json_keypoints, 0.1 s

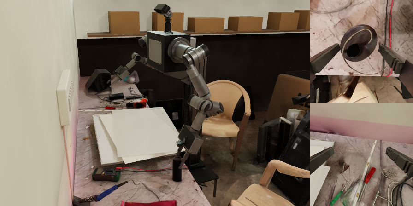R 398 -407 241, 78 -1 -62, 0 -100 2, 92. L 311 633 104, 41 -5 -91, -14 -99 -1, 68. Base. Camera 863 1666 843, -36 -87 -34, -92 38 0
{"right": {"points": [304.0, -405.1, 315.1, 398.3, -350.7, 239.8, 397.9, -462.7, 241.7]}, "left": {"points": [262.1, 639.1, 213.6, 305.1, 589.0, 104.2, 317.6, 676.3, 104.6]}, "base": [0.0, 0.0, 0.000]}

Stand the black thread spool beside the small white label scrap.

{"right": {"points": [304.0, -405.0, 315.2, 398.2, -350.7, 239.7, 397.8, -462.7, 241.6]}, "left": {"points": [262.1, 639.1, 213.6, 305.5, 592.0, 104.2, 317.2, 673.3, 104.6]}}
